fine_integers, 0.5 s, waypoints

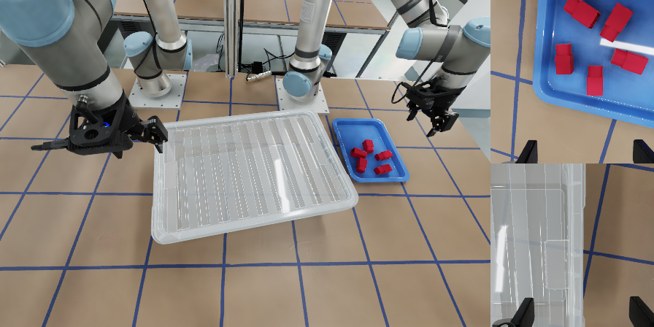R 555 -207 296, 0 0 -100, 18 -98 0, 88. L 374 678 203, 16 23 -96, -96 -17 -20, 88. Camera 816 15 707, -49 6 -87, 2 100 6
55488,-20666,29573,-31275,-2767,73,8777,37366,67755,20287,-22106,18112,319,8780

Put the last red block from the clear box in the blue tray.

55399,-20567,29924,-31279,-2768,18,8780,37362,67750,20281,-22121,18125,317,8777
